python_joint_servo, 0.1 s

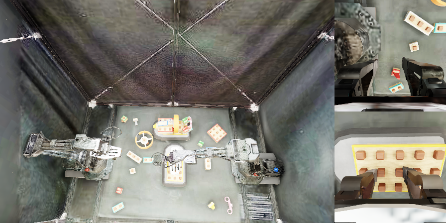R joints 0 22 -1 -1 67 2, -3 -18 87, 0 1 -100, -100 1 0, 45. L joints 1 -44 43 0 90 -90, -2 335 199, -1 0 -100, 0 -100 0, 41. Camera -219 19 1228, 44 2 -90, 3 -100 0
right.servo_j([0.006, 0.386, -0.016, -0.011, 1.173, 0.028])
right.gripper.move(0.045)
left.servo_j([0.025, -0.766, 0.751, -0.007, 1.576, -1.565])
left.gripper.move(0.041)

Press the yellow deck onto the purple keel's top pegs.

right.servo_j([0.004, 0.374, -0.011, -0.010, 1.170, 0.023])
right.gripper.move(0.000)
left.gripper.move(0.042)
